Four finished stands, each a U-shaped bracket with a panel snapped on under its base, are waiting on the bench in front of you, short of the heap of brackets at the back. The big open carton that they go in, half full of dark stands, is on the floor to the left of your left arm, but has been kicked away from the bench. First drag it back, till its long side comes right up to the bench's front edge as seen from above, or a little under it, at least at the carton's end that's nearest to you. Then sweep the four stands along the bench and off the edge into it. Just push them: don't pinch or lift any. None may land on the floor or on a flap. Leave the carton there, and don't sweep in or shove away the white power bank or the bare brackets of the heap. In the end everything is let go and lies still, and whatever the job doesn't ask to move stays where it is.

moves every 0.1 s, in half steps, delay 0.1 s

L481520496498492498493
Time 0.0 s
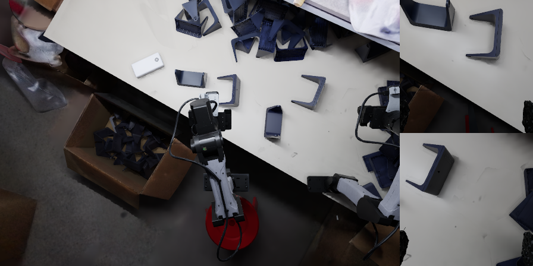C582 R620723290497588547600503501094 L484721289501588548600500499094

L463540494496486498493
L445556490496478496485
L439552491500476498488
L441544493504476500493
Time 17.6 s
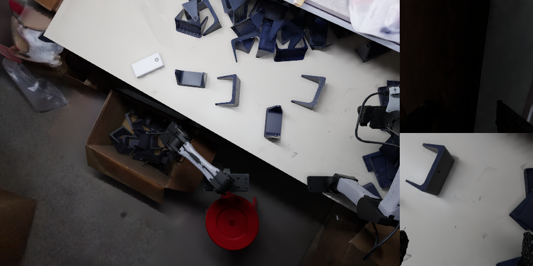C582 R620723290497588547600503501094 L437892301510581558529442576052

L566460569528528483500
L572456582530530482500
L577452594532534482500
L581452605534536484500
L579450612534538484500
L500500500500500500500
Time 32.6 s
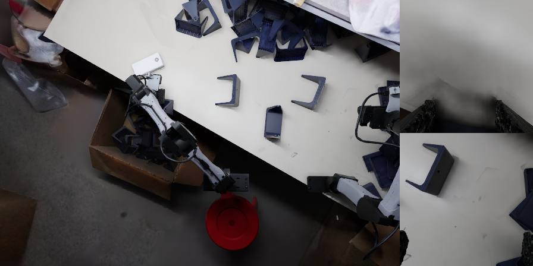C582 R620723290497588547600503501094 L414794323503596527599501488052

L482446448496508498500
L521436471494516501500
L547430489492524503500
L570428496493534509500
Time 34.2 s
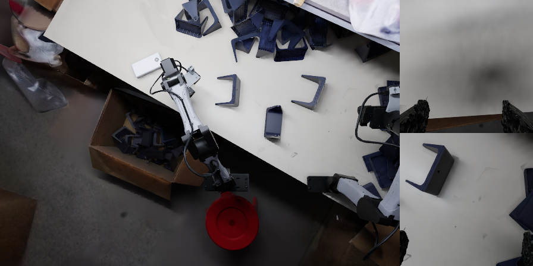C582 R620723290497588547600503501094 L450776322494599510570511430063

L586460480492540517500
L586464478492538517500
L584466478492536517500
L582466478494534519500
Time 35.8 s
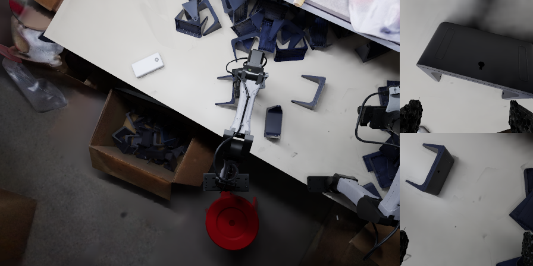C582 R620723290497588547600503501094 L509769326474595515507518402074

L521502488491514513500
L521498488493514513500
L519496488493514511500
L513496488493512511500
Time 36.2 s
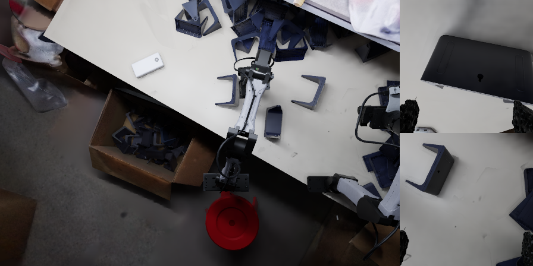C582 R620723290497588547600503501094 L514769326472595516501517401078

L507496489493510511500
L507498489493510511500
L509498487493510509500
L509498487493510509500
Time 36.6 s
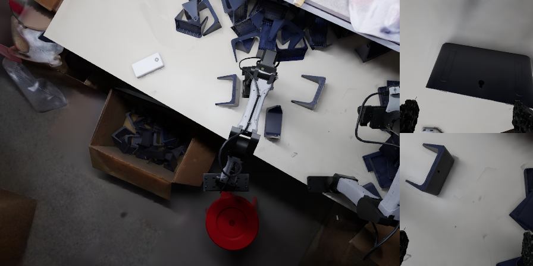C582 R620723290497588547600503501094 L517769326471594517497517401078

L503498488493508509500
L497498488493506509500
L490498487493506507500
L490498487493506507500
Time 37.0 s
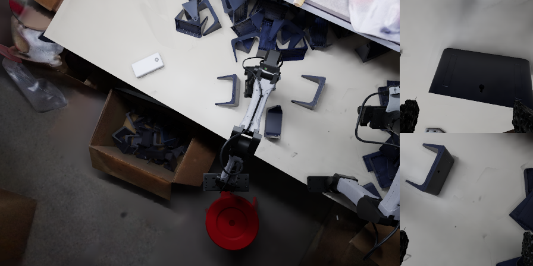C582 R620723290497588547600503501094 L519769327470594517495516401078

L490498487495506507500
L490498487495504507500
L490498487494504505500
L493498489494502505500
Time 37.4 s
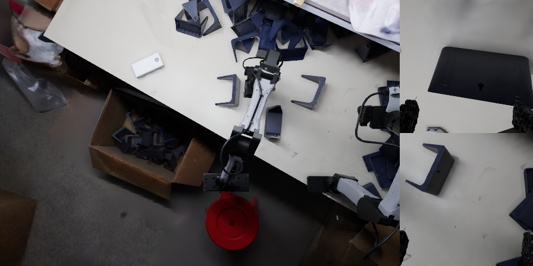C582 R620723290497588547600503501094 L518769326469594516494515401078

L495498491
L497498494
hold
hold
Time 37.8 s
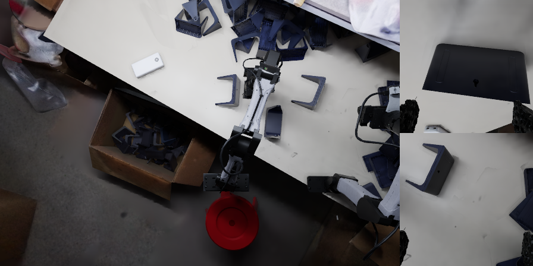C582 R620723290497588547600503501094 L517769325467593514493513401078

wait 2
L502526498496500500500
L501554494488500501500
L501582492482498502500
L503604494478498503500
L490598497482498500500
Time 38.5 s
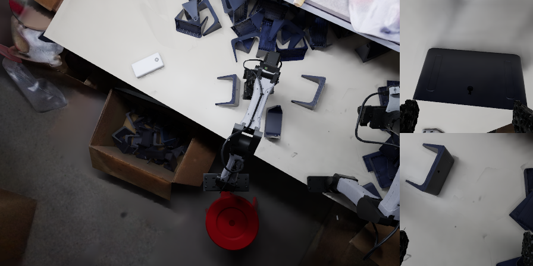C582 R620723290497588547600503501094 L517774323465593509492507401078

L476582503488498497500
L455552511495494494500
L436536521501488494500
L418530524501476494500
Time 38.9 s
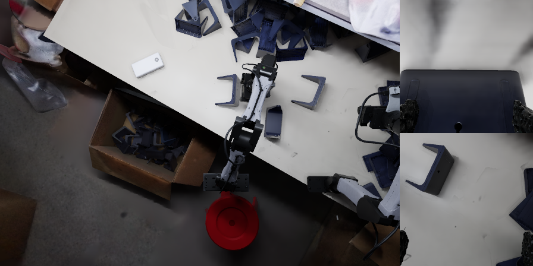C582 R620723290497588547600503501094 L513784322463593502493499400078

L414530520501470494500
L413526512501478494500
L414524506501486494500
L414522502501494494500
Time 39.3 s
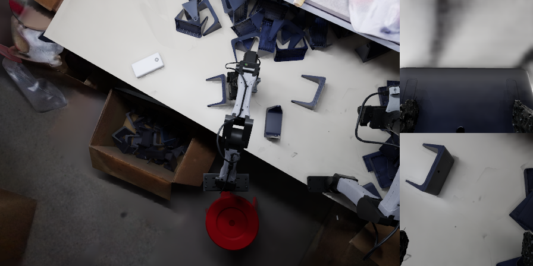C582 R620723290497588547600503501094 L499786324463593497505499400078

L412512502503498494500
L410498506507500493500
L411488510511502495500
L411480510513502494500
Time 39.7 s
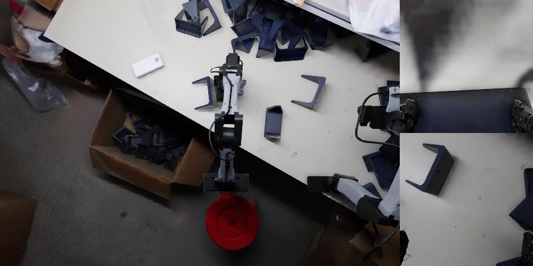C582 R620723290497588547600503501094 L485791322464593491508494400078

L411476512514502496500
L409476512514502496500
L407480511512504497500
L404480509512500499500
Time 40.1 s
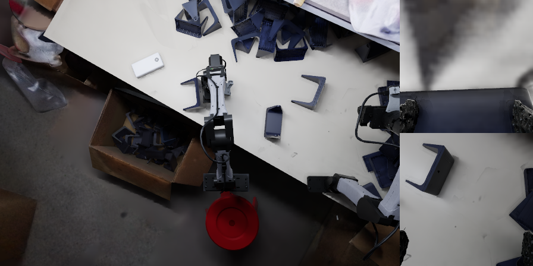C582 R620723290497588547600503501094 L470791321465593492508494400078

L404480509512496499500
L407480513512486499500
L404478519512478499500
L404484519512472499500
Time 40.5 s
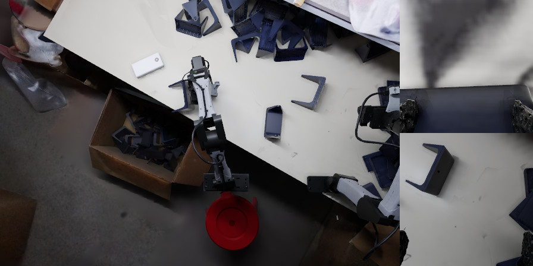C582 R620723290497588547600503501094 L456789321466594492513497401078

L405504501504470498500
L411518480495468494500
L413518476495464494500
L412512472497466494500
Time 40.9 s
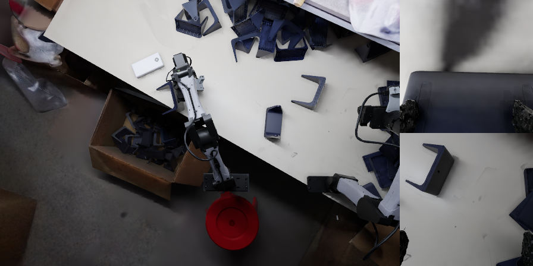C582 R620723290497588547600503501094 L440787323465593492526501403078

L414508466500470496500
L415510457497480494500
L416512455497488494500
L417512457499494494500
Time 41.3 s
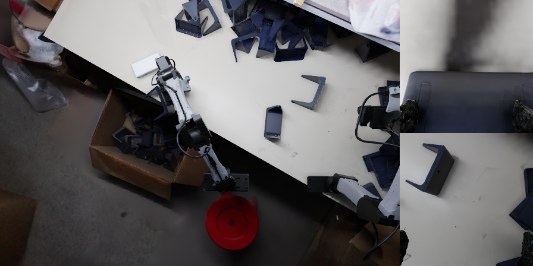C582 R620723290497588547600503501094 L426787319467593487538501408078

L417512459
L430484472
L444456484
L491438493503504494500
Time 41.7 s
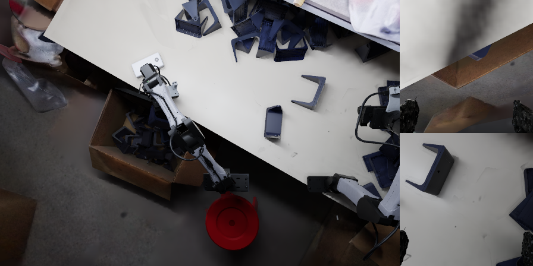C582 R620723290497588547600503501094 L413785312467593485541500409078

L535436492503506490500
L572454482502510484500
L587446482508512483500
L597434489514512484500
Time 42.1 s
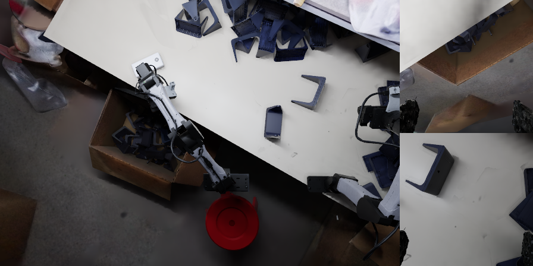C582 R620723290497588547600503501094 L415779310469594484539497408078

L593428499523512487500
L593438499522512485495
L591448500522510485495
L587452506524510485495
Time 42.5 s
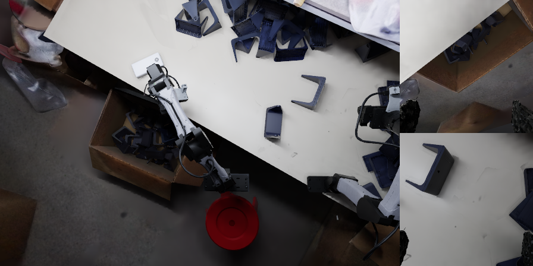C582 R620723290497588547600503501094 L430771306474596488532497405076

L589452506524510485500
L589452506524508485500
L591454506524508485500
L593458503524506483500
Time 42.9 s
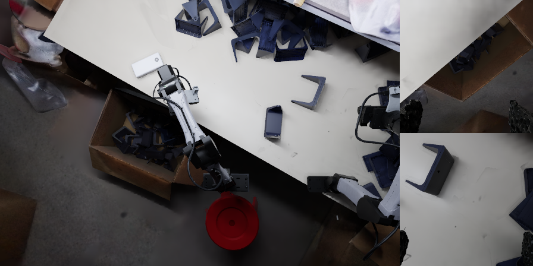C582 R620723290497588547600503501094 L443765305478597494525499403073

L597462501522506481500
L599464499520504482494
L600466497518504482494
L602470492516504480495
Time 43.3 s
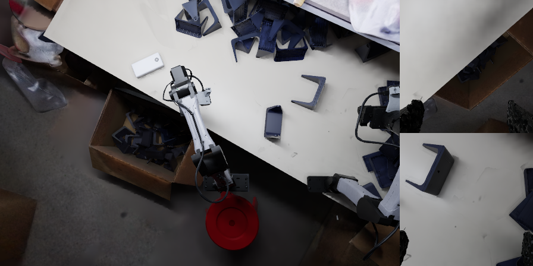C582 R620723290497588547600503501094 L456760304482598500518504402069

L601474488512502479500
L603476484510502479500
L605480482508500479500
L608482478505500477500
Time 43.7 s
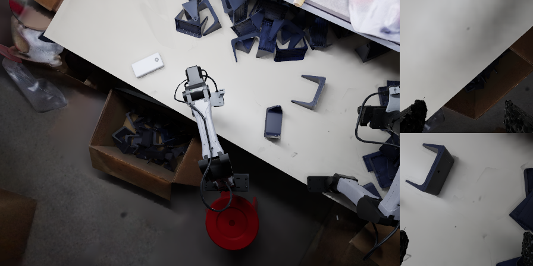C582 R620723290497588547600503501094 L470757303487599504513506401066

L606484478505500477500
L604486476503500477495
L604488474503500477495
L606490476501498478500
